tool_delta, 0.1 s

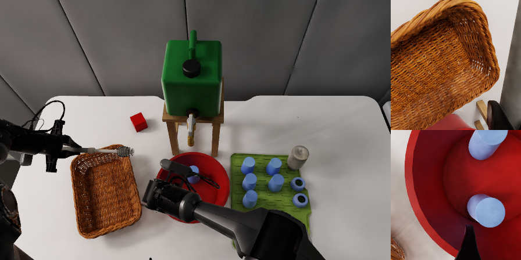R -67 782 268, 12 94 31, 93 0 -36, 55. L -371 726 398, 40 87 28, 7 -34 94, 14. Camera 896, -2 84 54, 100 2 0

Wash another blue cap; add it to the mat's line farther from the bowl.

R499500513500500500501 L500500500500500500486
